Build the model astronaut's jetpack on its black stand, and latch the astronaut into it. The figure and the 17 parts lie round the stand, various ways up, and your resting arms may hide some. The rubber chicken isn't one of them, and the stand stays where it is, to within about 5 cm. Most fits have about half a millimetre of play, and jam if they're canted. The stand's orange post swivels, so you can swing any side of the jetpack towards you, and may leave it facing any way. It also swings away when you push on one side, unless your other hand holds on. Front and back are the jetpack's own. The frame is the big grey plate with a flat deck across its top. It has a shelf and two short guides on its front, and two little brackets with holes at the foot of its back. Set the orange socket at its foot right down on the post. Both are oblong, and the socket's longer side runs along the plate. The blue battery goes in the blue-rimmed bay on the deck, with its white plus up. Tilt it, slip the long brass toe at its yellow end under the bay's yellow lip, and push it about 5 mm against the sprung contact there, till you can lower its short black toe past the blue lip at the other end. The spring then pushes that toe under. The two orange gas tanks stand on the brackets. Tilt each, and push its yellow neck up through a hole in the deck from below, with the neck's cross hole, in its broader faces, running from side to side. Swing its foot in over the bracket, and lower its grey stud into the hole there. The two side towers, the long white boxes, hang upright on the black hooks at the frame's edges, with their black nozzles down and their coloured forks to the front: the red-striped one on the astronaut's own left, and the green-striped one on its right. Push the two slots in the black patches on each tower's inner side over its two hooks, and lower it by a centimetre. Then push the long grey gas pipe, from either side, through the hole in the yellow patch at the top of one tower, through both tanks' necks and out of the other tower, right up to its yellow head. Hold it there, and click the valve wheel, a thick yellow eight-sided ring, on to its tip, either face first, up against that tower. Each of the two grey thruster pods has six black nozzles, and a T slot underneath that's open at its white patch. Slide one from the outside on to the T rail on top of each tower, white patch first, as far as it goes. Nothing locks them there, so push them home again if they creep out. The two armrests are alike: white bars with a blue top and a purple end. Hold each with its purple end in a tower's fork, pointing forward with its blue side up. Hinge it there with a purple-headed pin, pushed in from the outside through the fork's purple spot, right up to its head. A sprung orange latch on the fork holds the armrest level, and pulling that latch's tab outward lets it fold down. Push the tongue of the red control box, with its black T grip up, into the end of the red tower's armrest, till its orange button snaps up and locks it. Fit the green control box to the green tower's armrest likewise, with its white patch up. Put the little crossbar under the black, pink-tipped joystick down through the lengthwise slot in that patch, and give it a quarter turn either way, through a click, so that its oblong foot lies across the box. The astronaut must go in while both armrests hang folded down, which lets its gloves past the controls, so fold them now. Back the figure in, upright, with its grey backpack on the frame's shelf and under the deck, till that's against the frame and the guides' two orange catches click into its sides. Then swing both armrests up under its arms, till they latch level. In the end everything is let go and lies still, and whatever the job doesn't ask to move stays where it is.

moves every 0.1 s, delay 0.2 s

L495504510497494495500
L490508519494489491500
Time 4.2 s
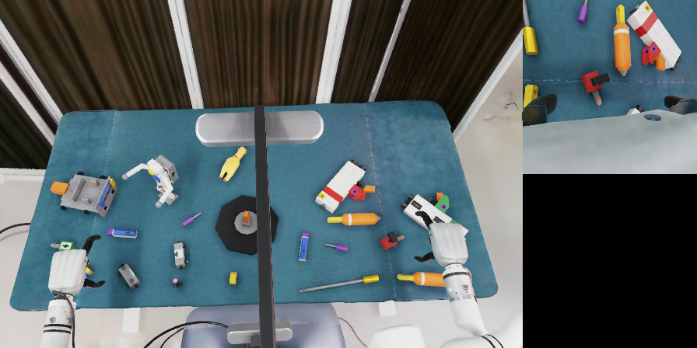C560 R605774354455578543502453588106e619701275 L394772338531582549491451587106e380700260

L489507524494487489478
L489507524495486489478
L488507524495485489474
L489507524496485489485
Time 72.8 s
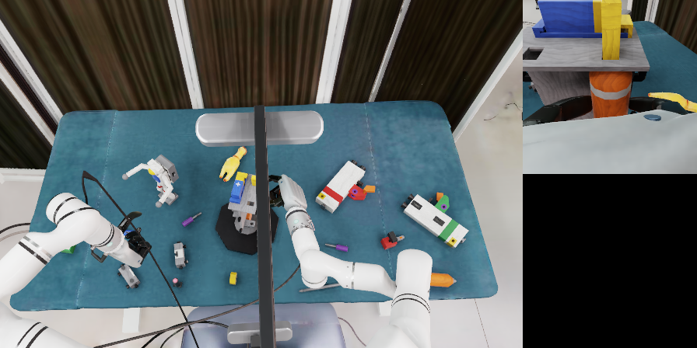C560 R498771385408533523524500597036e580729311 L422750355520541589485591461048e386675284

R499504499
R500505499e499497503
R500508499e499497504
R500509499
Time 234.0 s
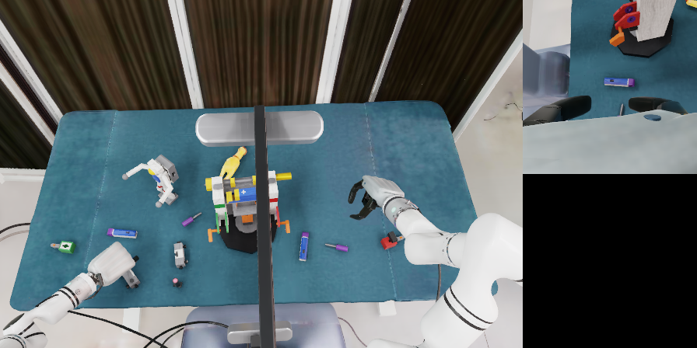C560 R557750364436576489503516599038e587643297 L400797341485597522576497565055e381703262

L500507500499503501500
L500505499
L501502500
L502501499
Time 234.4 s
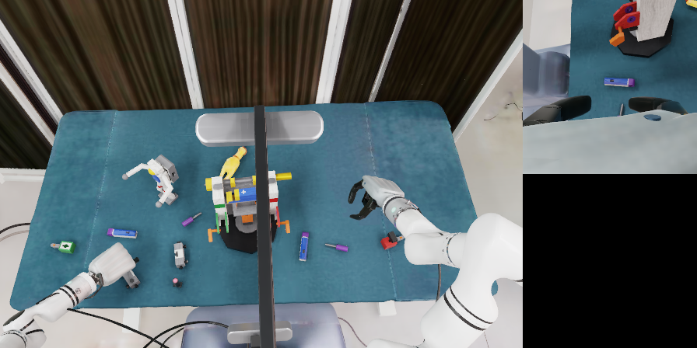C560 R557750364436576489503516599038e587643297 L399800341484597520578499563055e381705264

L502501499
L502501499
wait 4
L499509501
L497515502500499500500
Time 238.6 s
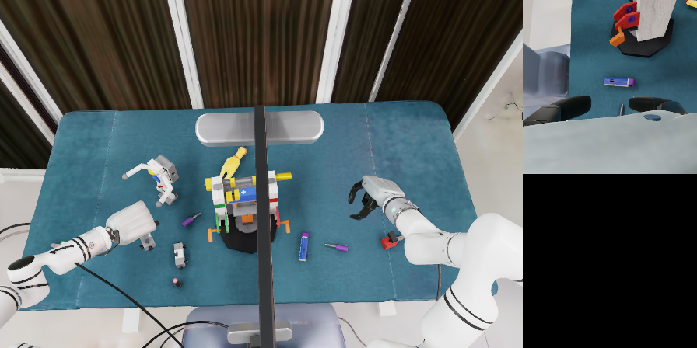C560 R557750364436576489503516599039e587643297 L421763358486595527588499548036e382678273

L532463528502511502490
L534466529502512502490
L533476527502511502490e517498529
L531485524500510501490e516505529
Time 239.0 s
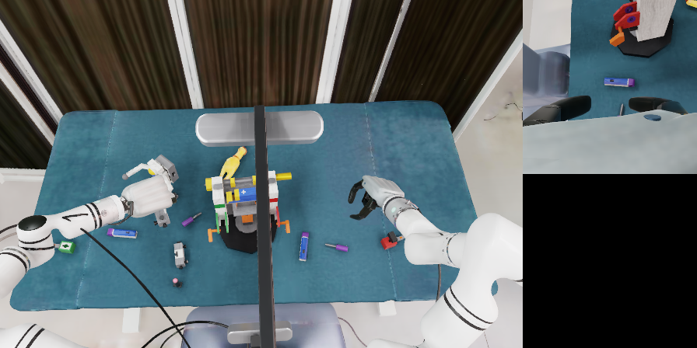C560 R557750364436576489503516599039e587643297 L434748369489595529593500536036e388670284

L531491521499510501490
L519494513500506501490
L519503509499505500490
L520509509497505500490
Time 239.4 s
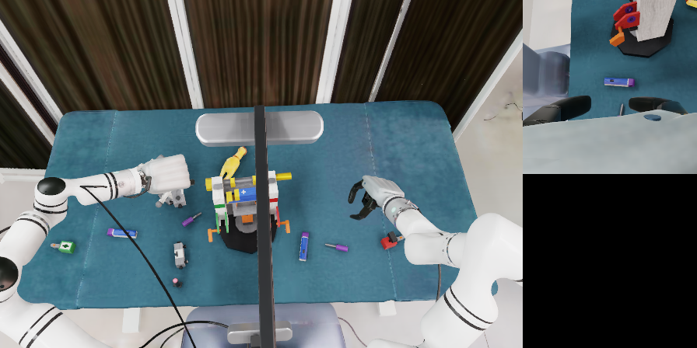C560 R557750364436576489503516599039e587643297 L445741378492595530597501523036e394671295

L525509510497506500490
L520507508498506500490
L515506506499504500490
L512505503499503500490
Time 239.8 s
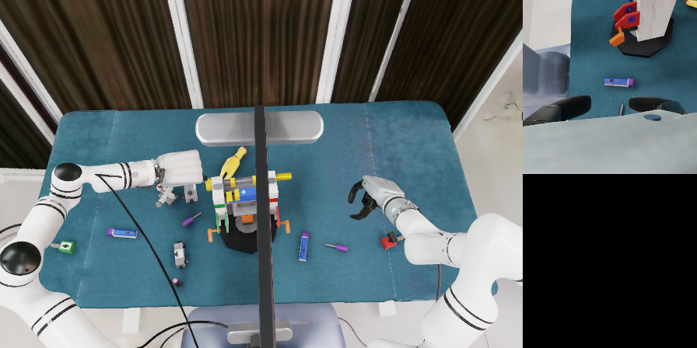C560 R557750364436576489503516599039e587643297 L452744382494596527599501517036e400674303

L511504502
L509503501500502499490
L508502501
L508502501500502499490
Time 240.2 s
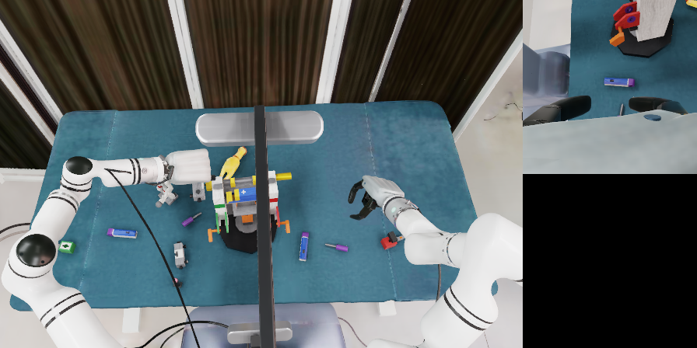C560 R557750364436576489503516599039e587643297 L457745383496596527599501513036e403677307

L509501502
L509501501
L505500501
L503500500
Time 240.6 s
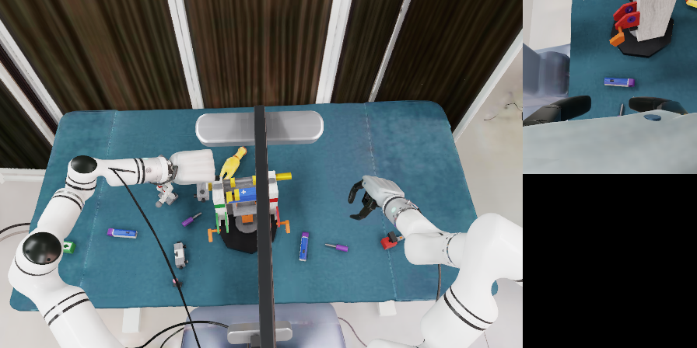C560 R557750364436576489503516599039e587643297 L460746384497596527599500511036e404678308

hold
hold
L503499500499501500490
L506498501
L505499501
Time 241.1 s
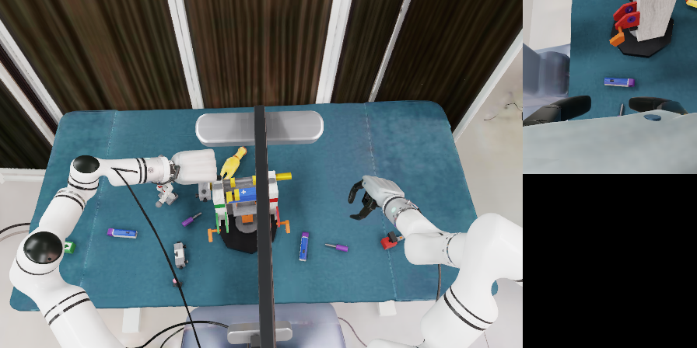C560 R557750364436576489503516599039e587643297 L461746384497596526599500511036e405679309

L504501500
L503502500
L503503499
L503503499
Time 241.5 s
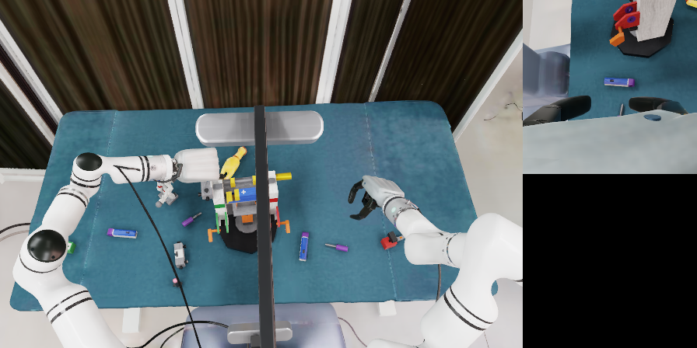C560 R557750364436576489503516599039e587643297 L462746385498597526599500511036e406679309

L503502498
L503501500
L503500502
L503500500
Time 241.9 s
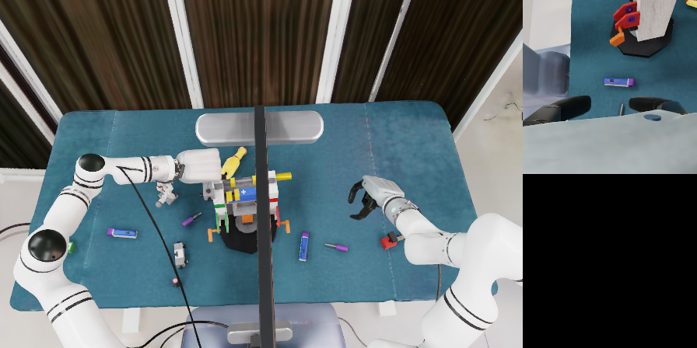C560 R557750364436576489503516599039e587643297 L463746384497597526599500511036e406679310

L503500497
L503500499
L503500502
L504501501
